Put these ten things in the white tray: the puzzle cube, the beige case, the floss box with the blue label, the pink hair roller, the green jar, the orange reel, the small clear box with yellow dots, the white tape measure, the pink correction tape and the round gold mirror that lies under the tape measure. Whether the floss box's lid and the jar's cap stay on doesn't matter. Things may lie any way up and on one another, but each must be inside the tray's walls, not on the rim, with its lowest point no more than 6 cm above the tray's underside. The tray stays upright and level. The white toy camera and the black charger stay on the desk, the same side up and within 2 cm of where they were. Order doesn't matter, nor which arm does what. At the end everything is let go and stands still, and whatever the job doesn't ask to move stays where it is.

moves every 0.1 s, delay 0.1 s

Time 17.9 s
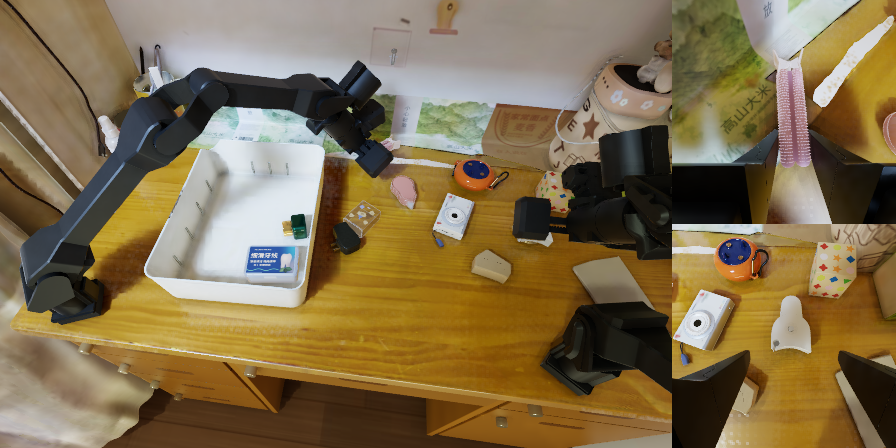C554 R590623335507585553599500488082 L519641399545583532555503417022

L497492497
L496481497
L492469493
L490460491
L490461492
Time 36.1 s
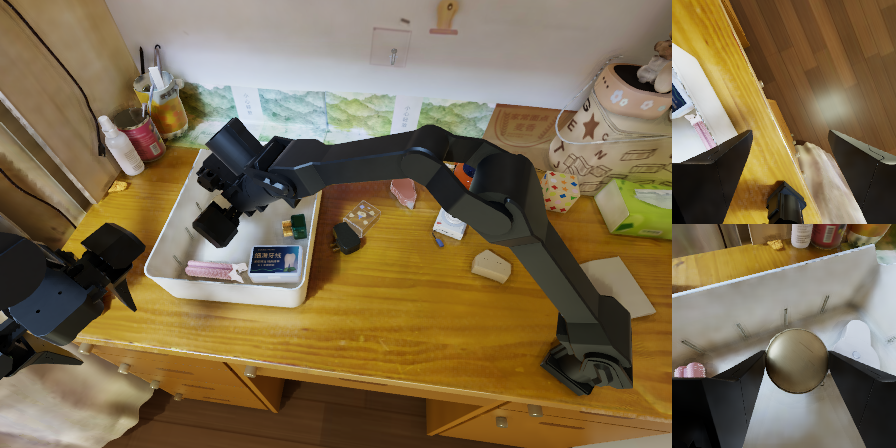C554 R442634354437571531543500590052 L430605284523597488445503416070

R486517507
R493509504500500500520
R497504501500500500520
R500501500500500500519
R500500500
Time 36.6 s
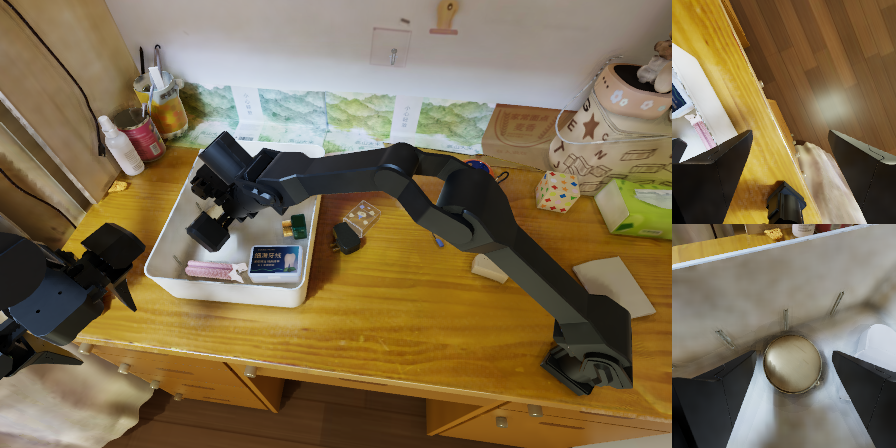C554 R438639356437571531543500590073 L430605284523597488445503416070

hold
hold
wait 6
R511485495
R522470489
R533455484
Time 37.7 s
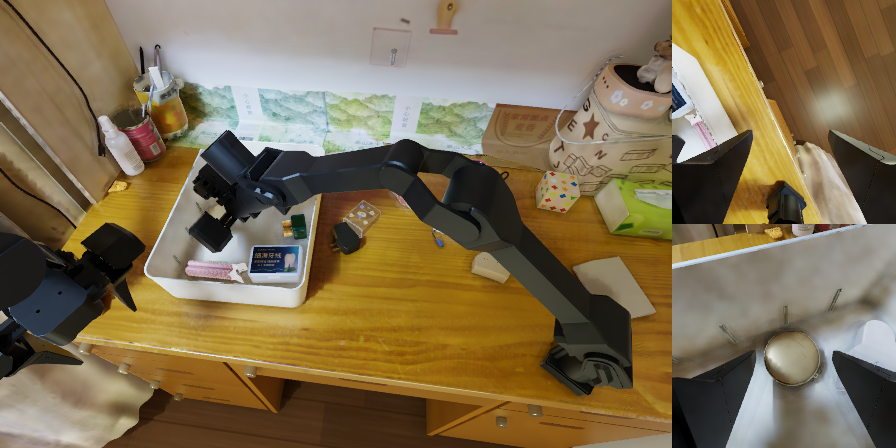C554 R443634354437571530543500590071 L430605284523597488445503416070

R538446481
R546449483498505498500
R551454486496509496500
R561476499495513494500
R567494510494516494500
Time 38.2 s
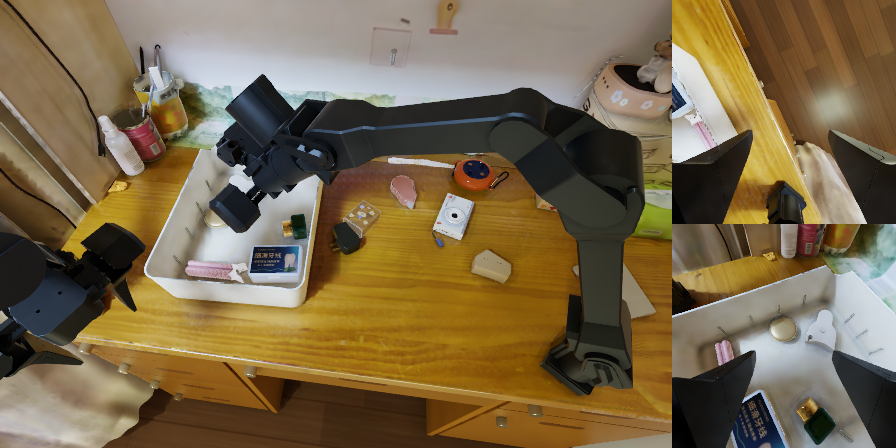C554 R465610347443575533552502586071 L430605284523597488445503416070

R570512520493517493500
R568517522493517494500
R567519523493516494500
R568519524493517493500
R568518523494517493500
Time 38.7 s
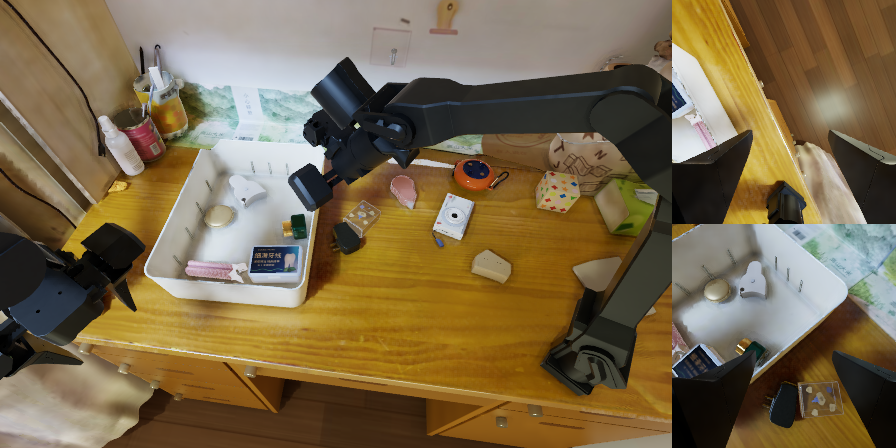C554 R497616357461584538573503568071 L430605284523597488445503416070

R568519522494516494500
R567518523495514495500
R566518522495512495500
R553514517497508497500
R541510513498505498500
